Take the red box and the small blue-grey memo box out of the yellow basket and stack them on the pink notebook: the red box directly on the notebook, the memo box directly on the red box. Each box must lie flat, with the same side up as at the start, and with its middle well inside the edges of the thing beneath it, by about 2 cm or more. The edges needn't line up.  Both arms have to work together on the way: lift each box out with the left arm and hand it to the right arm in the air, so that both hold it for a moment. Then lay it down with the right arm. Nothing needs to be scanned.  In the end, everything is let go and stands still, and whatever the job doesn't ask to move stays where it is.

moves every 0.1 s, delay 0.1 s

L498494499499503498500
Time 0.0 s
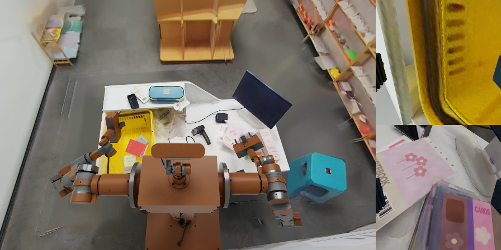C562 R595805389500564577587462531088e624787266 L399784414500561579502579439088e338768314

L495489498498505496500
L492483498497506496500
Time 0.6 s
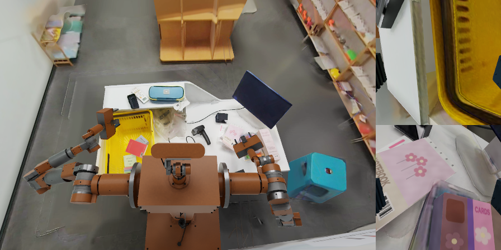C562 R595805389500564577587462531088e624787266 L398774412522565572499574433088e320742313

L488479498496508496500e474415492
L490483498497507497500e483421494
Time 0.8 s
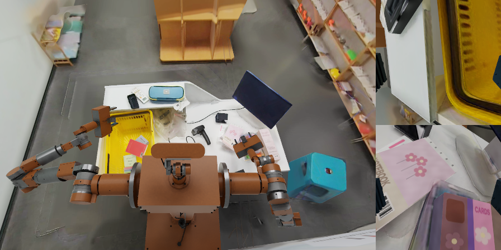C562 R595805389500564577587462531088e624787266 L397768411531566568498572431088e314726311

L490488498497506498500
L494496498498503499500
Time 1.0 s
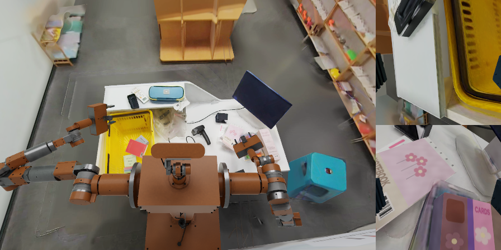C562 R595805389500564577587462531088e624787266 L395764411536566566496571430088e311711309

L497502499
hold
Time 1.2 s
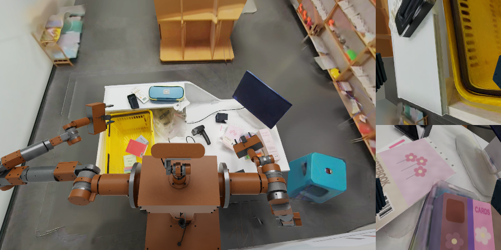C562 R595805389500564577587462531088e624787266 L394763411537567564495571429088e310707308

hold
hold
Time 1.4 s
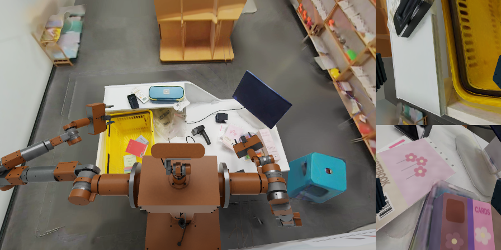C562 R595805389500564577587462531088e624787266 L394764411537567564495570429088e310707308

L498502499499499501500e500495502
L496505496496500502500e500485504
L494508493493501502500e501475507
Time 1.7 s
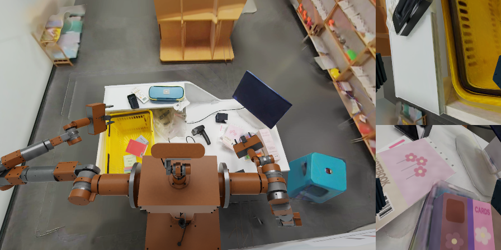C562 R595805389500564577587462531088e624787266 L394765410537568563495569428088e311706309

L495509490490501503500e503466513
L502514486487502504500e506460522
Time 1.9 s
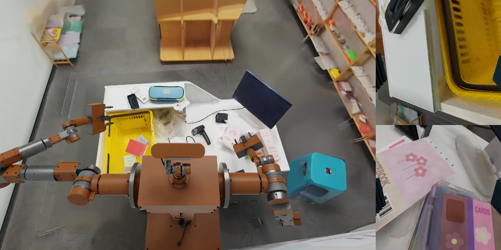C562 R595805389500564577587462531088e624787266 L393766408536573558494564424088e311700311

L510509487488504504500e510459529
L522512483486506502500e515463536
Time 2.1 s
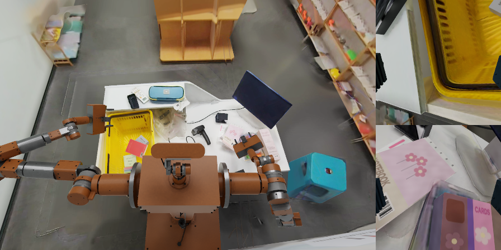C562 R595805389500564577587462531088e624787266 L394768406535579550491557418088e313691316

L532512481485507501500e519468541
L540512479486507500500e522476544
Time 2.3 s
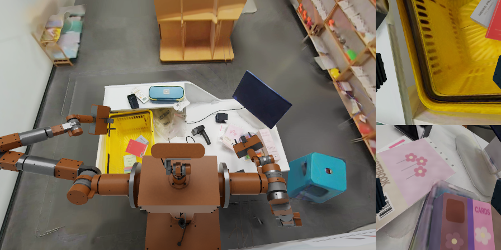C562 R595805389500564577587462531088e624787266 L397770403536583542488549414088e315685321

L544513477487508498500e523483543
L541511477488508498500e521490537
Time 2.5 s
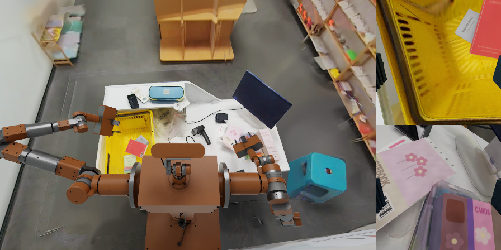C562 R595805389500564577587462531088e624787266 L406772398538587531483540410088e320679331

L533508481491506498500e517496529
L522504488495503498500e510499517
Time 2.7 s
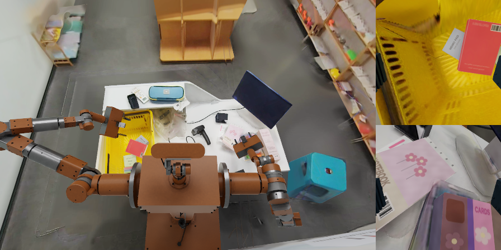C562 R595805389500564577587462531088e624787266 L417775392542589519478530407088e325677340

L507502495e504500507
hold
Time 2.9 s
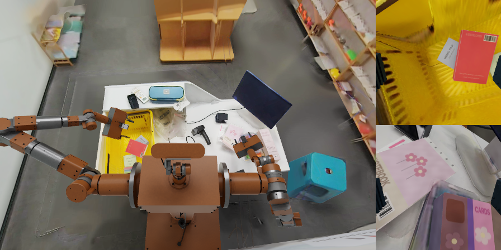C562 R595805389500564577587462531088e624787266 L420776390543589516477528407088e327676343

hold
hold
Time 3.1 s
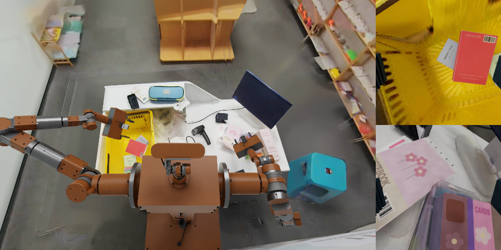C562 R595805389500564577587462531088e624787266 L420776390543589516477528407088e327676343

hold
L496514500496502506489
L492528500493504512489
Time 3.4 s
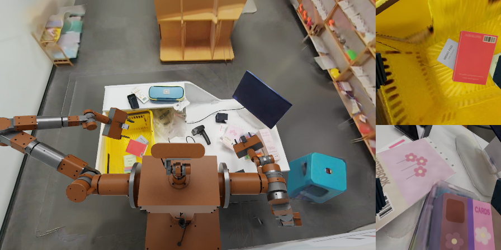C562 R595805389500564577587462531088e624787266 L420777390542590514476526407085e328676345

L490540500491506517500
L488548500489507519500
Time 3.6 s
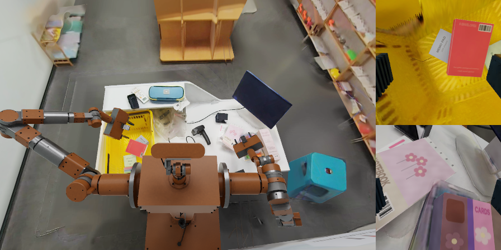C562 R595805389500564577587462531088e624787266 L418784390532594508470518406078e336673353

L486552500488508521500
L486555500487508522500
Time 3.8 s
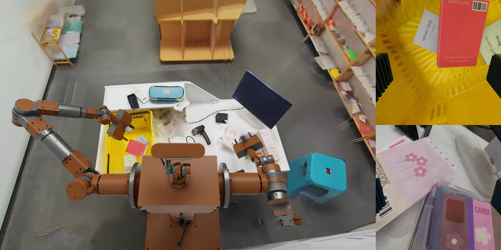C562 R595805389500564577587462531088e624787266 L415792391522598501466508407078e344672362

L489547500489507519500
L491540499491506516500
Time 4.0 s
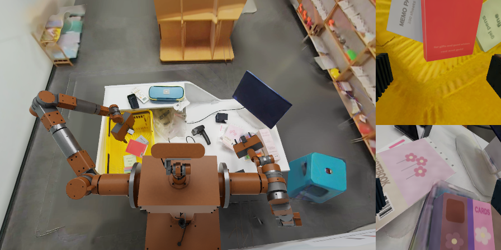C562 R595805389500564577587462531088e624787266 L412804391504599490460493409078e359675374

L493528500493504511500
L497518499496502507500
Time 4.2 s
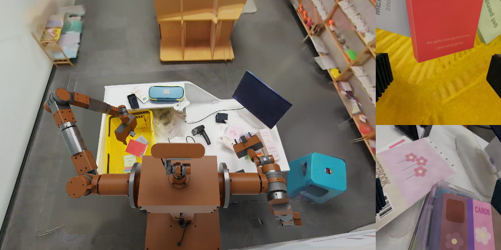C562 R595805389500564577587462531088e624787266 L409814391490598482458480412078e371681382

L499509499498501504500
L500502500
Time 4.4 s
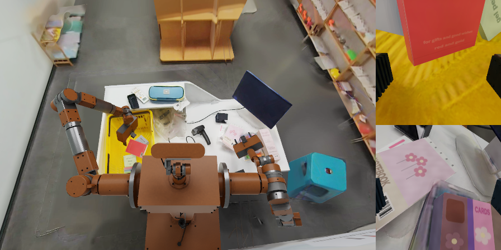C562 R595805389500564577587462531088e624787266 L408816391485597481458476413078e375684384

hold
hold
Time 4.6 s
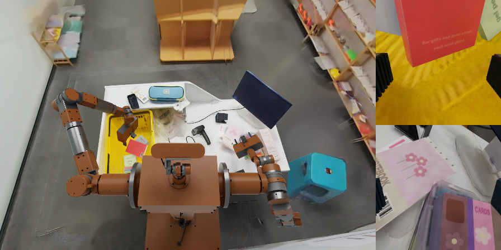C562 R595805389500564577587462531088e624787266 L408817391484597480458475413078e376684384

hold
L501507497501498503500
L502513495502496506500
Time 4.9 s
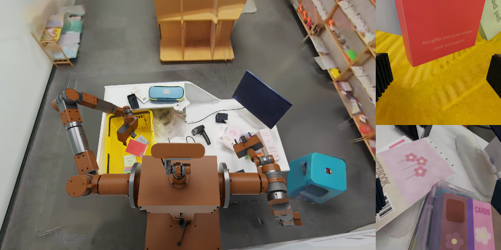C562 R595805389500564577587462531088e624787266 L408817391484597480459475412078e377685385

L501518494501497507500
L499521494500497506500
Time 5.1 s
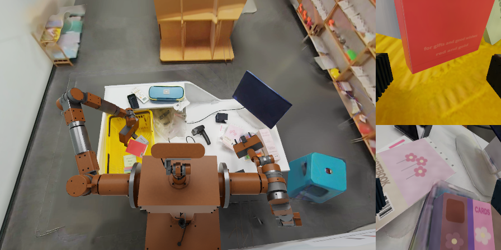C562 R595805389500564577587462531088e624787266 L409821390479596481463474411078e381686386

L498519495500498503500
L497516496
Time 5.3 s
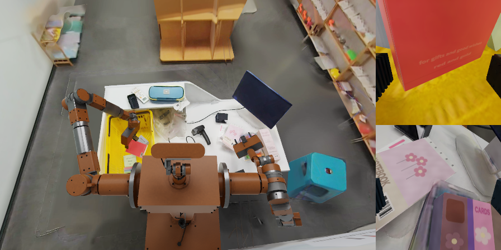C562 R595805389500564577587462531088e624787266 L408824389477595480465473410078e385689387

L497511497
L498507497
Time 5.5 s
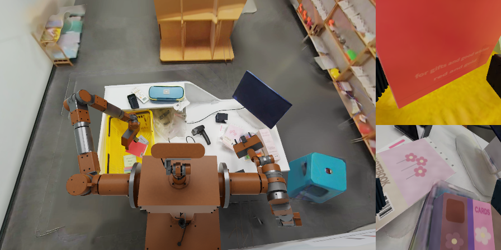C562 R595805389500564577587462531088e624787266 L408828388476595480466473410078e386692388

L499503499
hold
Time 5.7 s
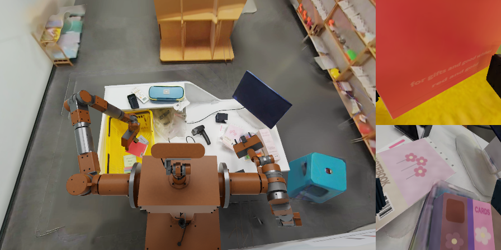C562 R595805389500564577587462531088e624787266 L408829388476595480466473410078e386693388

hold
hold
R500500500500500500467 L500500500500500500460
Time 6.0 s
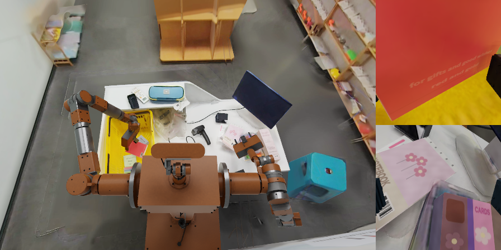C562 R595805389500564577587462531088e624787266 L407829388476595480466473410078e386693388

R500500500500500500467 L500500499500500500460
R500500500500500500477 L500500500500500500460
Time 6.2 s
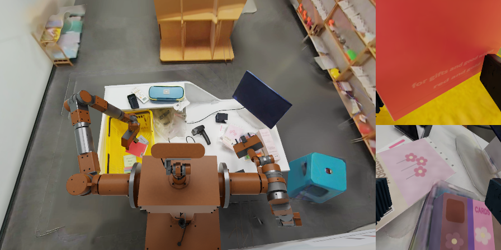C562 R595805389500564577587462531072e624787266 L407829388476595480466473410061e386693388

R500500500500500500490 L500500500500500500460
L500501499500499500460
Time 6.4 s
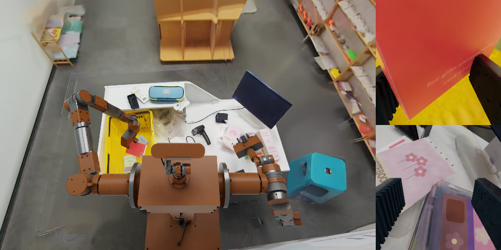C562 R595805389500564577587462531055e624787266 L407829388476595481464473411049e386692388

L500501500500499500460
L500501500500499500460
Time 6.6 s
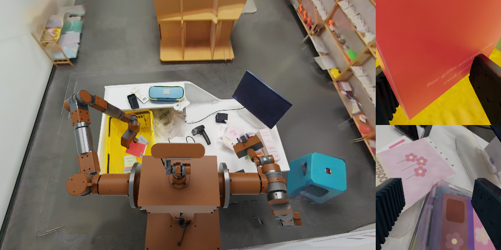C562 R595805389500564577587462531055e624787266 L407829388476595481464473411049e386692388

R491495496503496495500 L499494497
R482490493506492490500 L498488495
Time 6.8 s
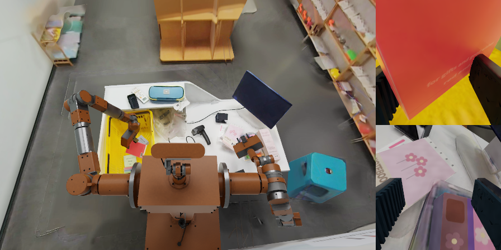C562 R595805389500564577587462531055e624787266 L407829388476595481464473411049e386693388

R473488489509489486500 L497483495501499500460
R467485486511487483500 L496479493501499500463
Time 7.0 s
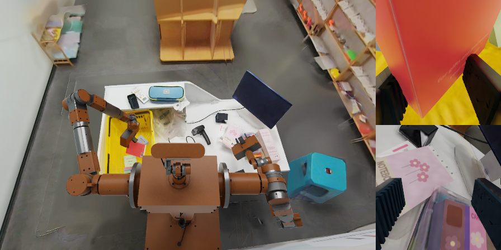C562 R591802388501560580582453534055e624786264 L406826387475595481464473411038e385690388

R463485484510485481500 L496473494500499500471
R462484484511484480500 L497469496500499500480
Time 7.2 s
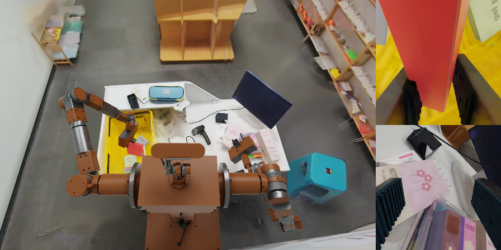C562 R583798385500551586567436537055e622785258 L405821384475595480465472410016e382685386

R462483484512484481500 L500462498500501500490
R462484483511485481500 L503456499499502500490
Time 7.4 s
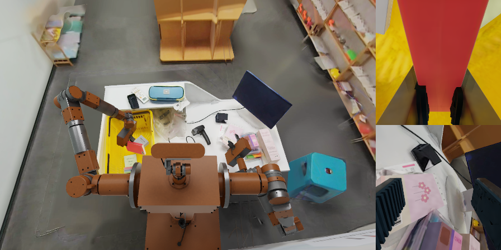C562 R574793382497542591551423538055e622783254 L405814384475595480465472410011e380679384

R462483484512485481500 L506450503499503500490
R462483484512485481500 L509445504499504500490
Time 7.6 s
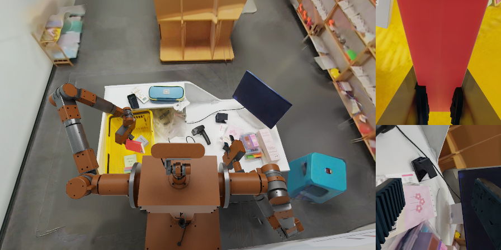C562 R568791380493537593538415537055e622782252 L405806383475595479465471411011e379674383

R463484483511485480500 L512442505498505500490
R462483484511484481500 L513440505497506500490
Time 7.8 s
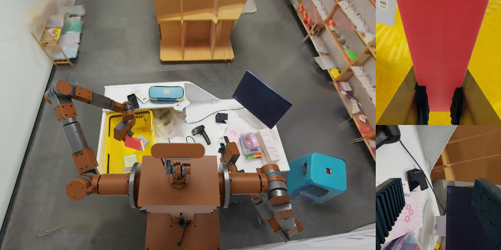C562 R560787376488529595520407531055e622781250 L407795383474594479462470413011e379666380

R463483485512484481500e504499501 L513440505498506500490
R463482485513485480500e503501504 L513440506498505500490
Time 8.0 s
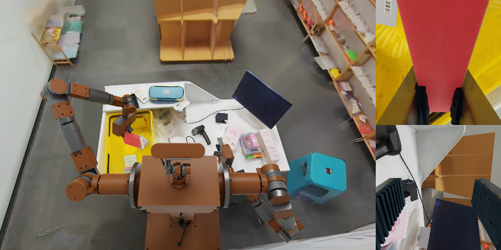C562 R549782372478522595498403522055e623781250 L410778384473593477457466416011e379657375

R463482484512485481500 L514441506498505500490
R463482484512484481500 L515443505498506500490
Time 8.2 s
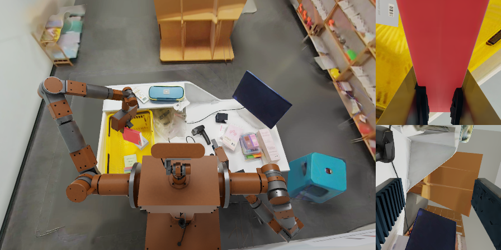C562 R543779369472518594484402514055e623781250 L412768384472593476455465418011e379652373

R463482485512485480500 L522457507497507500490
R463482486512485480500e502512531 L530472508497507500490
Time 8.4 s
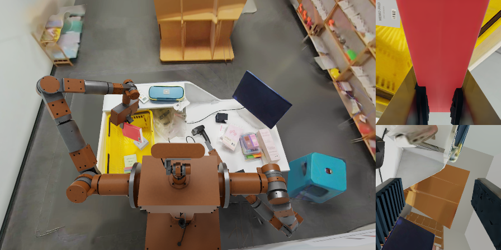C562 R535775366463514592468405502055e626783255 L415756385470592475451463421011e381646369

R463482488513485482500 L539492509497507501490
R464484489512485482500 L547507511496507501490
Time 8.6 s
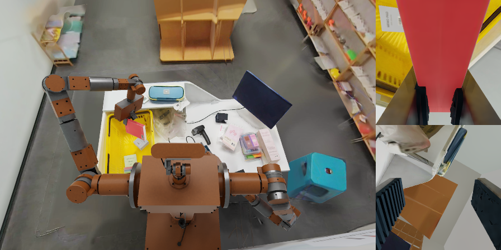C562 R525770362452513587451414486055e627786265 L424749388469591474446461425011e389645370

R465488494511486483500 L552517511495508500490
R467490499511488485500 L556523512496508500490
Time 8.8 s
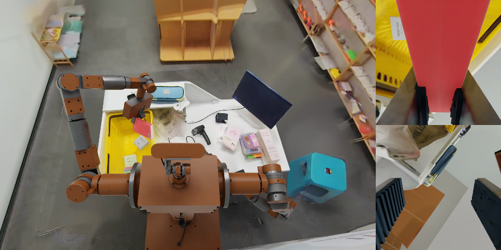C562 R517768360445513582441424473055e626789275 L435751390467590473443458429011e400648374

R468495504510489486500e482512543 L556525511495508501490
R469498508509490488500 L555525511495508501490
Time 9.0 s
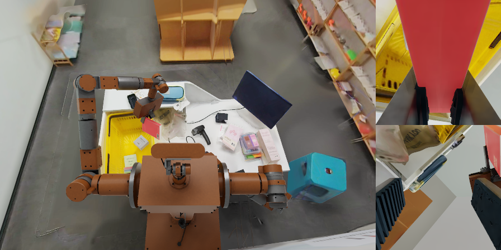C562 R509766360439514578436433462055e623792285 L447756393465589472439456434011e413655378

R474500508507492490500 L548522509496507501490
R477499507506492491500 L542519507497506500490
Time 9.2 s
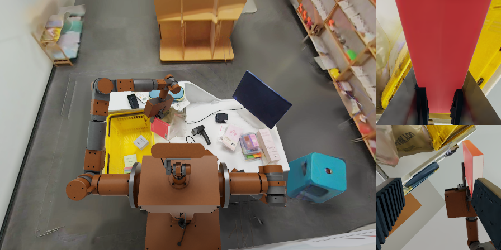C562 R503766361435515574433442453055e619793294 L458761396463588471436453440011e425663380

R484499505504495494500 L530514505498504500490
R490498504503497496500e491502506 L519509503498503500490
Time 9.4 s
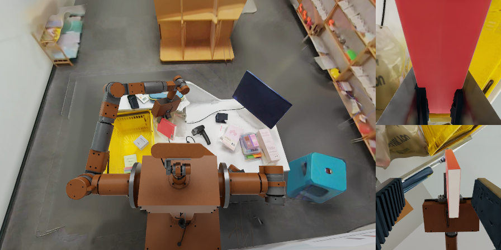C562 R499766363432517571432448448055e617794301 L466764397462588471433452443011e433669381

R495500501502498498500e495502497 L509504501
L502502500
